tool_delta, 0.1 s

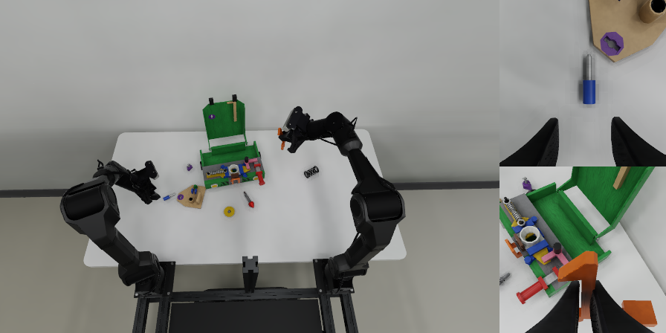R 120 721 539, -61 71 36, 41 -11 91, 7. L -361 921 415, 31 94 11, 51 -7 -85, 35. Camera 991, 1 87 50, 100 -1 0

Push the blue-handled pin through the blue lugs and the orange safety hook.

R500500500500500500493 L500503508498502499501
